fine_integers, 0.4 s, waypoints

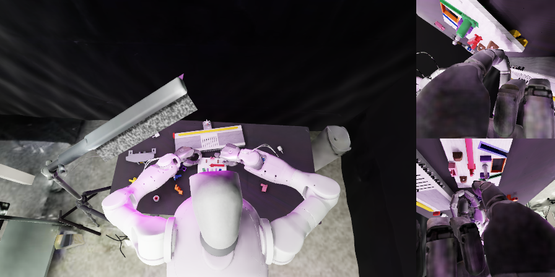R 400 -30 124, 11 26 -96, -67 -69 -27, 23, tips -43 -79 197, -42 -110 197, -26 -79 97, -5 -80 91, 14 -85 82. L 428 87 40, -10 -67 -74, 99 -16 1, 0, tips -34 99 184, -37 105 187, -22 83 95, -3 85 90, 15 90 78. Camera 7 29 1301, 40 1 -91, 1 -100 -1
40031,-2988,12400,-26512,10547,-148,2324,-4311,-7919,19707,-4203,-10971,19696,-2552,-7870,9702,-453,-8042,9081,1398,-8472,8178,42762,8703,4028,19475,16535,-7518,0,-3438,9893,18423,-3712,10520,18733,-2220,8326,9537,-312,8499,8966,1540,8989,7810

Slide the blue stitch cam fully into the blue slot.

40031,-2988,12400,-26509,10578,-162,2413,-4282,-7981,19687,-4185,-10910,19675,-2552,-7868,9703,-451,-8039,9084,1398,-8472,8178,41391,7361,5984,22489,14380,-5885,0,-3470,9830,18471,-3698,10473,18709,-2222,8330,9533,-311,8499,8966,1540,8989,7810
